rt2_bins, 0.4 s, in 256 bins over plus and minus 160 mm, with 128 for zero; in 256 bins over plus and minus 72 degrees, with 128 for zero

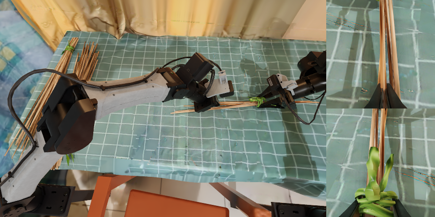R 352 -305 36, -11 76 -64, 99 14 -1, 29. L 341 -151 34, 5 -75 -66, -99 -10 3, 5. Camera 54 3 557, 44 6 -90, 7 -100 -3

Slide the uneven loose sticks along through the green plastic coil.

0 128 128 128 128 128 128 208 126 153 124 128 128 128 255
